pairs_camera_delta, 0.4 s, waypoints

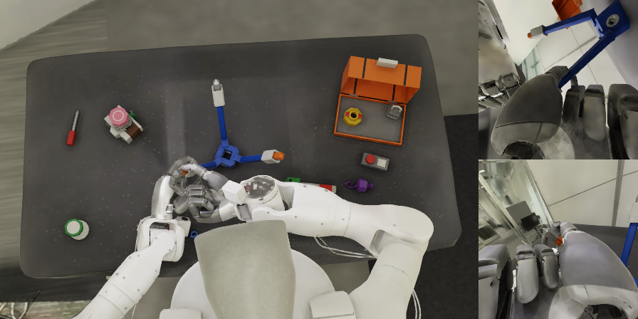R -145 32 1344, -76 -62 -18, 64 -71 -30, 26, tips -48 -80 195, -44 -111 194, -23 -77 97, -4 -81 91, 15 -88 82. L -104 21 1452, 80 -55 23, -59 -77 22, 15, tips -41 85 194, -40 108 193, -21 75 100, -1 76 94, 18 83 84. Camera 1538, 0 -24 -97

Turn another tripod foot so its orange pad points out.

R: position x=+4 y=-2 z=+14 grip=+3 thumb thumb_x=+0 thumb_y=-1 thumb_z=+0 index index_x=+0 index_y=+1 index_z=+0 | L: position x=+0 y=+0 z=+0 rotation rx=+0.0 ry=-0.1 rz=+0.0 grip=-15
